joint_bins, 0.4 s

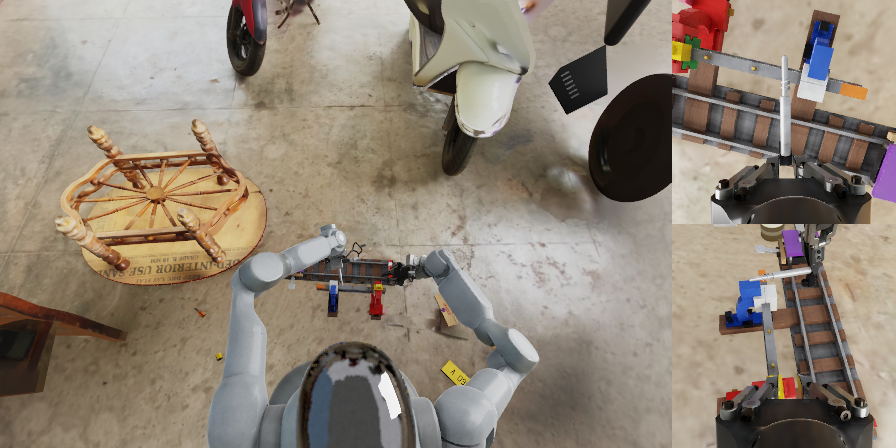R joints -22 48 -24 69 8 -14 -59, 509 -159 192, 10 57 -82, 99 -17 0, 20. L joints -19 -84 98 -50 12 -22 39, 590 24 171, 15 -7 -99, -18 98 -10, 14. Camera 46 17 1541, 47 1 -88, 0 -100 -1

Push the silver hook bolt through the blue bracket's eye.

128 128 128 128 128 128 128 53 140 117 136 151 168 117 105 0
